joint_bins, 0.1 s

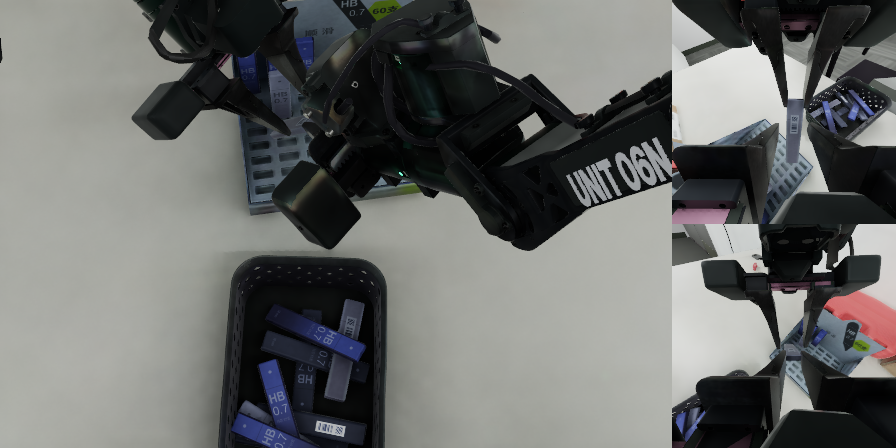R joints 33 115 45 31 -8 -13, 356 -16 196, 53 56 -63, 77 -64 7, 17. L joints -22 158 126 -73 50 115, 380 10 179, -43 -66 -62, -79 60 -9, 32. Camera -13 -13 838, 40 -2 -92, -2 -100 1

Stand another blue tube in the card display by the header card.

126 129 132 123 128 131 0 128 115 103 143 124 123 104
